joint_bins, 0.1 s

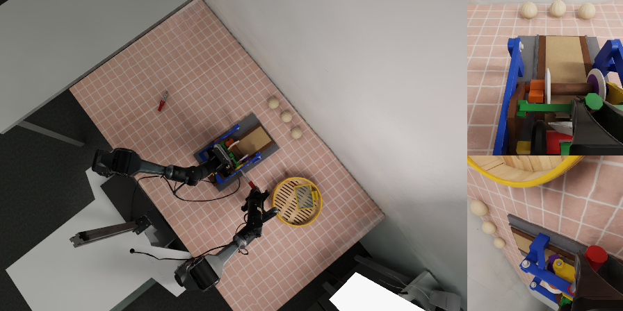R joints -1 107 -66 55 36 43, 439 -209 91, 46 47 -76, -87 5 -50, 18. L joints -49 121 -91 59 40 -85, 444 -24 116, 77 -4 -64, -5 -100 0, 15. Camera 341 -178 1400, 9 11 -99, 78 -63 0

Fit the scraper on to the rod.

130 128 128 128 127 130 0 128 128 128 128 128 128 0
